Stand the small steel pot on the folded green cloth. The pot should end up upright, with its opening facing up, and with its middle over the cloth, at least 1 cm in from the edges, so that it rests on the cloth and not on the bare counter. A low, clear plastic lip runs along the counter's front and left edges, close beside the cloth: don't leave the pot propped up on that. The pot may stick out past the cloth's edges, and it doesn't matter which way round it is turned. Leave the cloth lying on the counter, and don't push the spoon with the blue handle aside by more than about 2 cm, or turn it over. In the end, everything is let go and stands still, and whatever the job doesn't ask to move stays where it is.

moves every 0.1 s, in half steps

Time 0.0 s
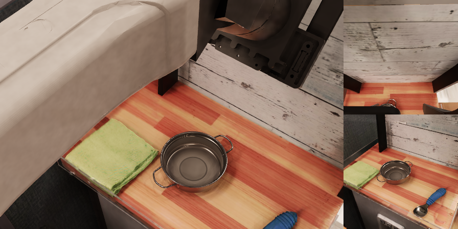C552 R524591337542567561581503441074

R491526493499502506494
R483552486497504512494
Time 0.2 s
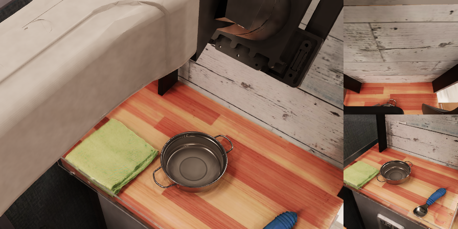C552 R524592337542567561581503441068

R469596473496508522488
R458632462493510533494
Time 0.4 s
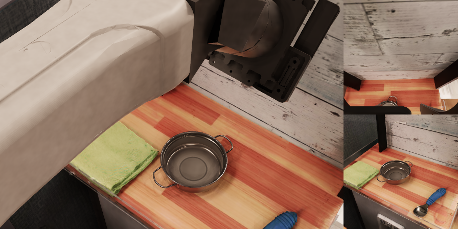C552 R522598334540569560580506440058

R452648460492512539485
R454644462494514541500
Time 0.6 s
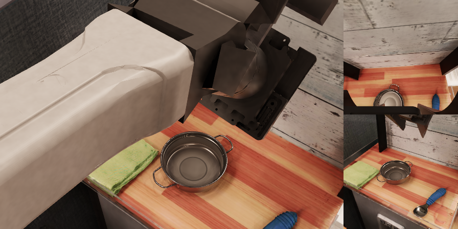C552 R518608331536574557578510438055

R455636466498514538485
R455632468500514536500
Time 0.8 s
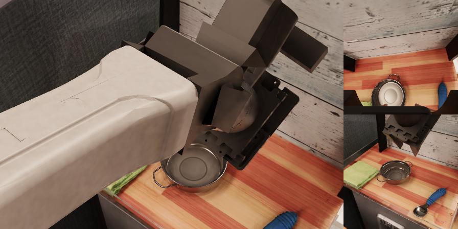C552 R514622327529580552573517434040

R461606476503512530489
R470582485504510524500
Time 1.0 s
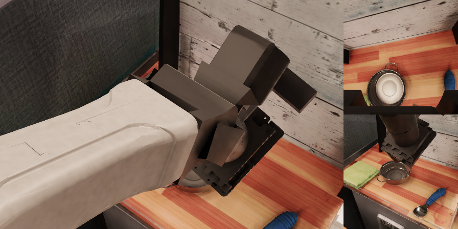C552 R511630324524583551570521432035

R484546498506506516500
R492526503505504510500
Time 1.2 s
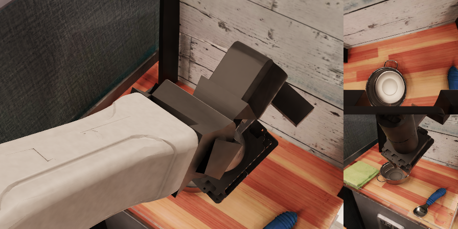C552 R510633324523583551569524431035

R494518503503502508500
R494518497501502506500
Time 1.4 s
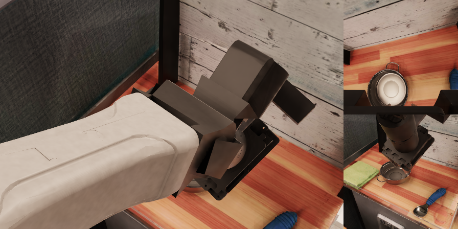C552 R510632325523581553569525432035

R491520493497502508500
R491522489497504508500
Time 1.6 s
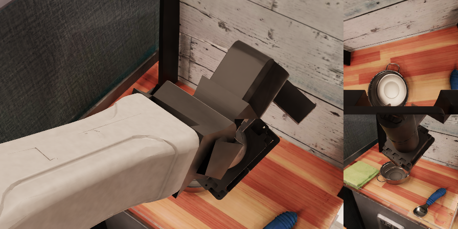C552 R510633325523581554568526432035

R489520489495502509500
R491514491497502506500
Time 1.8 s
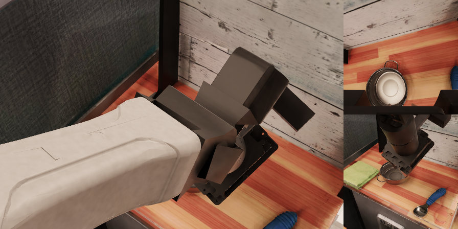C552 R509634324522582552567526431035

R496506496
R498502496
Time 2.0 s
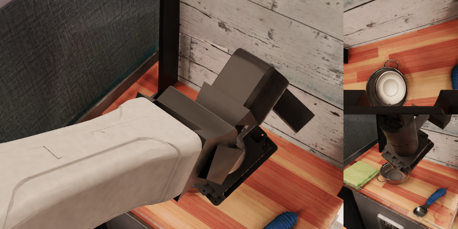C552 R509634324521582552567527431035

R498502496
hold
R498502498
hold
R507518505
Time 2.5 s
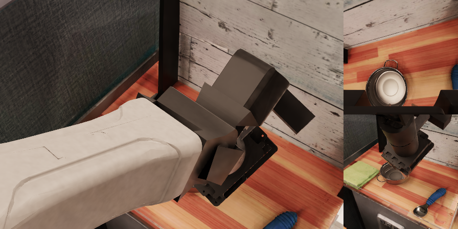C552 R509635324521583552567527431035

R513534511
R522550522
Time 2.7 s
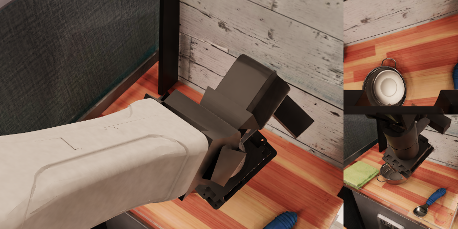C552 R509639324519585550566527430035

R533550531
R538536537507498491500
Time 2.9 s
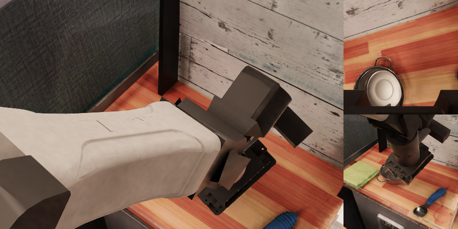C552 R510644325517586548565526429035

R540522538509498489500
R534508535511498489495
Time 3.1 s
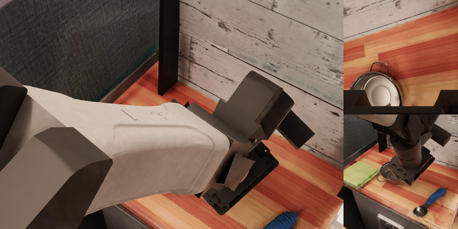C552 R512647326518586548565526429034

R529500529509498489495
R524496524509498489500
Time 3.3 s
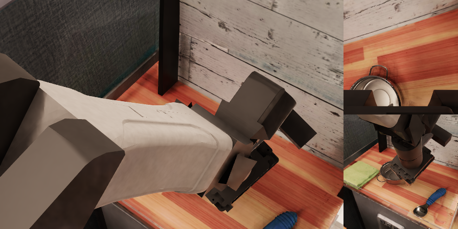C552 R512647327518585549565527429027

R520496520507498491500
R520496520507498491500
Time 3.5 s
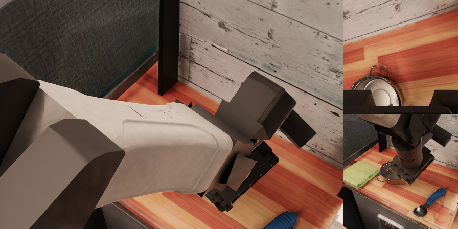C552 R512647327518585549565527429028

R520496520507498491500
R520496520507498491500
R520496520507498491500
R520496520507498491500
R520496520507498491500
R520496520507498491500
R520496520507498489500
R520496520507498489500
R520496520507498491500
R520496520507498491500
R513492513507498489500
R507490505507498489500
R513490511507498491500
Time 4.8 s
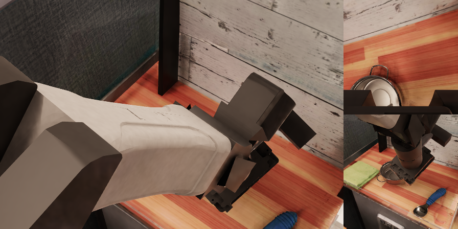C552 R512647327519585550566527430028

R520492516505498491500
R520494518503498494500
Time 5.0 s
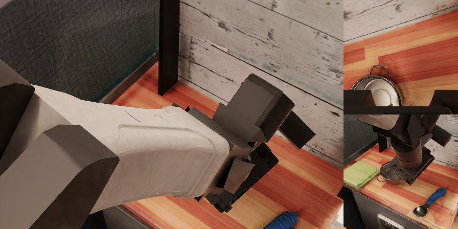C552 R512647327519584550566527430028

R520496520503498494500
R520496520503498494500
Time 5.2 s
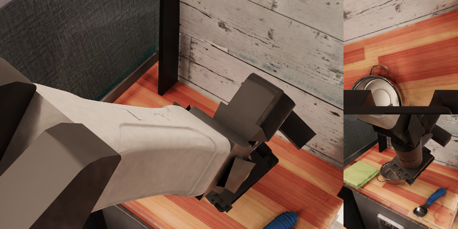C552 R512647327518585550565527429028

R520496520505498491500
R520496520505498491500
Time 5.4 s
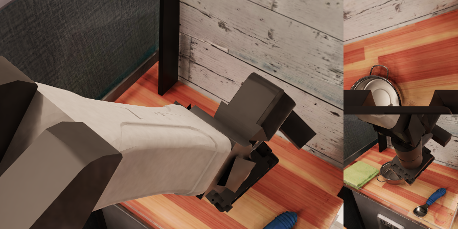C552 R512647327518585550565527429028

R520496520505498491500
R520496520505498491500
R520494520505498491500
R520494520505498491500
R520496520505498491500
R520496520505498491500
R520494520505498491500
R520496520505498491500
R520496520505498491500
R520496520505498491500
R509486509505498491500
R498478498505498491500
R504474502505498491500
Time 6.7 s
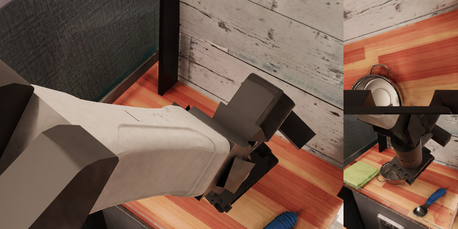C552 R512647327518585550565527429028

R509472507505498491500
R518482518503498494496
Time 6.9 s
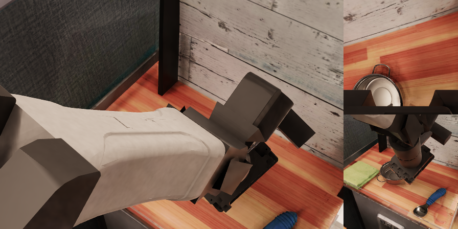C552 R512646327520584551566527430028

R525488526
R524492524
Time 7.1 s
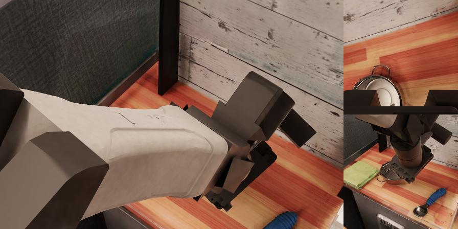C552 R512646327519584550566527430022

R522496522503498494500
R518496518505498491500
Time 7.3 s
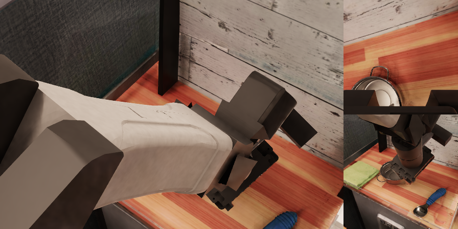C552 R513647327518585550565527429024

R518498518505498491500
R518496516505498491500
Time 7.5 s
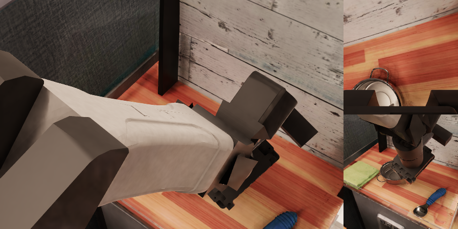C552 R513647328519584550566527430024

R513494513503498494500
R513494511503498494500
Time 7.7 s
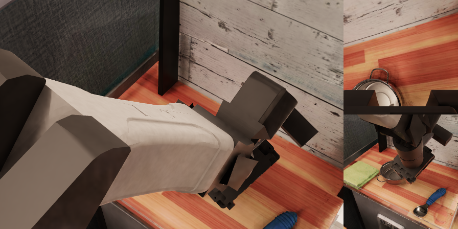C552 R513647328519584550566527430024

R513494511503498494500
R513494511503498494500
R513494511503498494500
R513494511503498494500
R511494511503498494500
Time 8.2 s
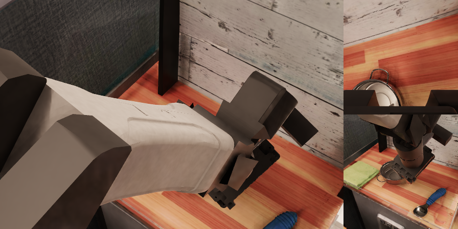C552 R513647328519584550566527430024

R511494509503500494500
R509494507
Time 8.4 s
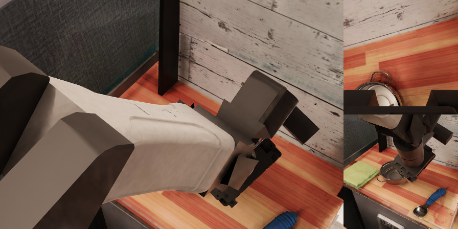C552 R514647329520583552567527430024

R504496504
hold
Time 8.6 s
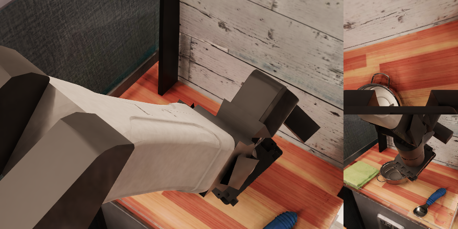C552 R515647330521583552567527431024

hold
hold
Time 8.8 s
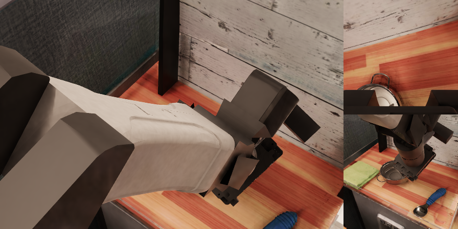C552 R515647330521583552567527431024

R500498498498500500476
R500498498500500500476
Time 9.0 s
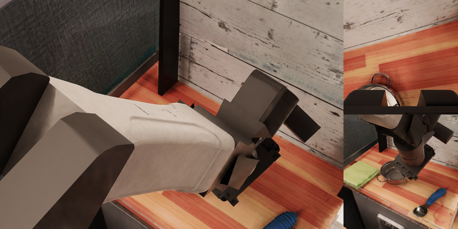C552 R515647329522583552567526430008

R498498500500500500488
R498498500500500502495
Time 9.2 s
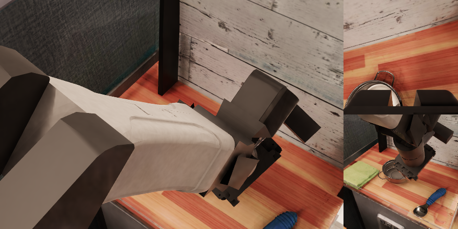C552 R515647329522583552567526430005

R498498500500500502495
R498498500500500502495
R498482500
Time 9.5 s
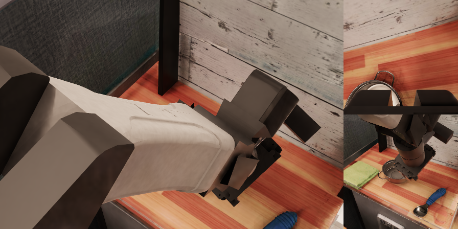C552 R515647329522583551567526430005

R496466498
R484444500500494500495
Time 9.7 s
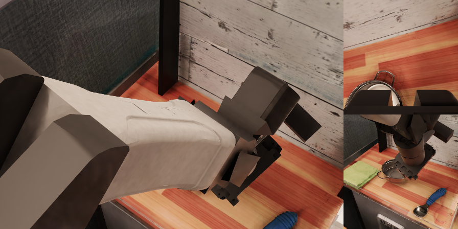C552 R515645329521584551566526430005

R472428503502488500495
R431434515502478500495
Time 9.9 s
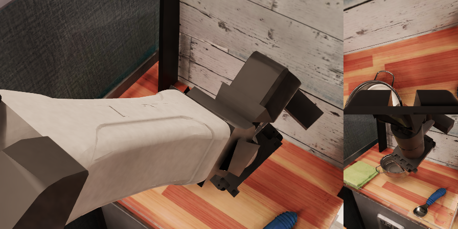C552 R514639330521582553569526432005

R394450524498472502495
R364484529496468504495
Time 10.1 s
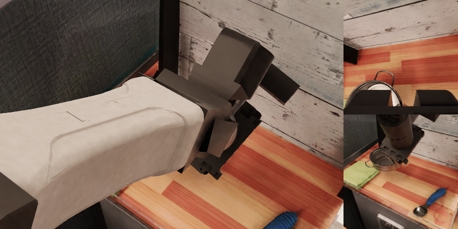C552 R505634333516581556576526440005

R362506530495472507495
R395522520496484504495
